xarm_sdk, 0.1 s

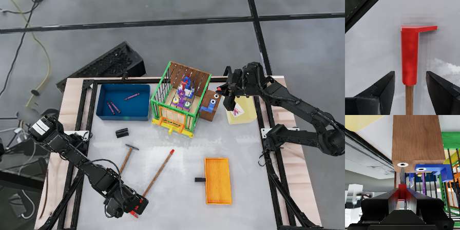R 208 -203 185, 32 75 -58, -92 39 0, 14. L -245 167 61, -26 -29 -92, 47 80 -38, 33. Camera -277 -1 1026, 40 1 -92, -1 -100 -1
right.set_servo_cartesian([208.3, -203.2, 184.6, 179.8, 54.8, -113.1])
right.set_gripper_position(153)
left.set_servo_cartesian([-245.0, 166.9, 60.6, -157.3, -4.2, 147.9])
left.set_gripper_position(347)

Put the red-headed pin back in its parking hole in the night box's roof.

right.set_servo_cartesian([207.8, -202.3, 184.0, 180.1, 54.9, -112.8])
right.set_gripper_position(0)
left.set_servo_cartesian([-245.0, 167.2, 60.6, -157.4, -4.1, 147.9])
left.set_gripper_position(362)
